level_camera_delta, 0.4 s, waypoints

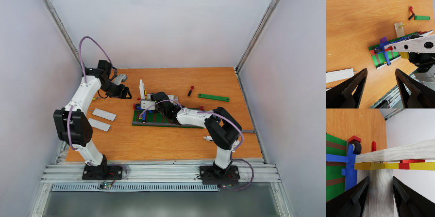R -61 796 553, -46 45 76, 3 -85 52, 45. L -206 750 535, 45 87 18, 86 -37 -36, 60. Camera 944, 0 85 52, 100 0 0

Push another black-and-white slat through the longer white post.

R499500500500500500513 L496504501503504504511
